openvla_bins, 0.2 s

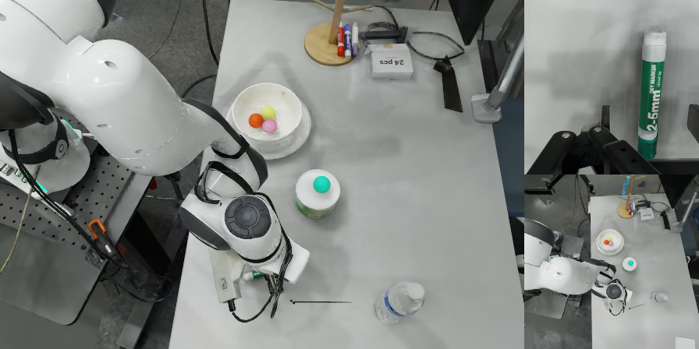R 23 211 967, 13 43 90, -26 -86 44, 67. Camera 985, 0 -45 -89

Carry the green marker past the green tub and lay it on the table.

126 114 100 128 129 128 255
